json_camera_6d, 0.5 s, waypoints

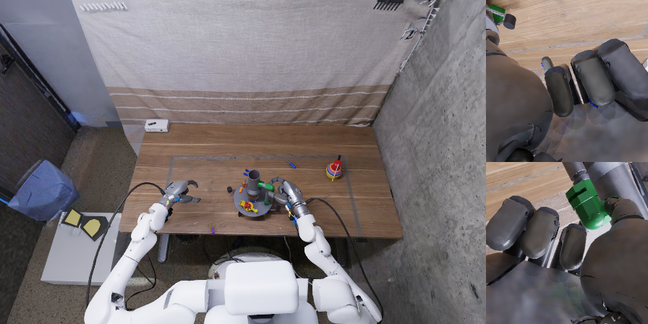R 122 117 1277, -78 -2 63, -41 77 -48, 25, tips -48 -148 230, -47 -180 231, -22 -142 136, 2 -144 130, 17 -149 127. L -220 152 1323, 47 40 79, -28 -78 56, 58, tips -79 136 216, -78 204 217, -40 150 120, -16 154 117, 1 158 112. Camera 1402, -2 -54 -84
{"right": {"position": [0.122, 0.117, 1.277], "rotation": [0.474, 0.634, 0.611, -0.412, 0.773, -0.483], "gripper": 0.025, "thumb": [-0.048, -0.148, 0.230], "index": [-0.047, -0.180, 0.231], "middle": [-0.022, -0.142, 0.136], "ring": [0.002, -0.144, 0.130], "little": [0.017, -0.149, 0.127]}, "left": {"position": [-0.220, 0.152, 1.323], "rotation": [-0.839, 0.481, 0.254, -0.276, -0.780, 0.562], "gripper": 0.058, "thumb": [-0.079, 0.136, 0.216], "index": [-0.078, 0.204, 0.217], "middle": [-0.040, 0.150, 0.120], "ring": [-0.016, 0.154, 0.117], "little": [0.001, 0.158, 0.112]}}

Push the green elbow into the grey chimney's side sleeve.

{"right": {"position": [0.110, 0.113, 1.280], "rotation": [0.474, 0.635, 0.611, -0.412, 0.773, -0.483], "gripper": 0.000, "thumb": [-0.048, -0.148, 0.230], "index": [-0.047, -0.180, 0.231], "middle": [-0.022, -0.142, 0.136], "ring": [0.002, -0.144, 0.130], "little": [0.017, -0.149, 0.127]}, "left": {"position": [-0.220, 0.152, 1.323], "rotation": [-0.839, 0.481, 0.254, -0.277, -0.779, 0.562], "gripper": 0.060, "thumb": [-0.079, 0.136, 0.216], "index": [-0.078, 0.204, 0.217], "middle": [-0.040, 0.150, 0.120], "ring": [-0.016, 0.154, 0.117], "little": [0.001, 0.158, 0.112]}}
